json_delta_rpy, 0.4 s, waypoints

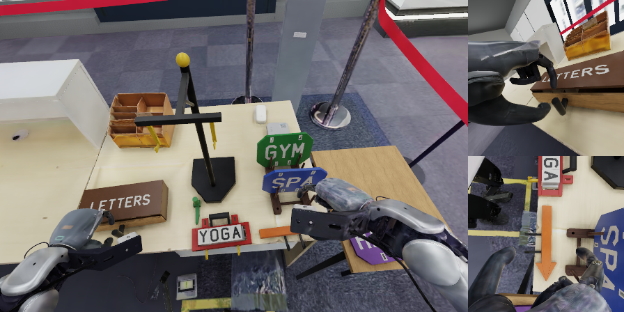R 393 -195 166, 0 34 -94, 100 9 3, 76, tips 72 60 133, 64 161 132, 38 110 68, 21 117 74, -1 120 70. L 400 305 80, 22 -1 -98, -97 -10 -22, 32, tips 54 -101 134, 42 -144 136, 17 -115 74, -1 -124 83, -22 -128 77. Camera 227 -36 638, 58 0 -82, -4 -100 -3

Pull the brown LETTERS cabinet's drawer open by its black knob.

{"right": {"position": {"x": 2.4, "y": -2.4, "z": 4.0}, "rotation": {"roll": -1.4, "pitch": 0.7, "yaw": -1.5}, "grip": 0.75, "thumb": {"thumb_x": 0.0, "thumb_y": 0.1, "thumb_z": 0.0}, "index": {"index_x": 0.1, "index_y": 0.3, "index_z": 0.0}}, "left": {"position": {"x": -0.9, "y": 0.8, "z": -0.7}, "rotation": {"roll": 0.2, "pitch": 0.2, "yaw": 0.0}, "grip": 0.34, "thumb": {"thumb_x": 0.0, "thumb_y": -0.4, "thumb_z": -0.1}, "index": {"index_x": -0.1, "index_y": 0.6, "index_z": -0.2}}}
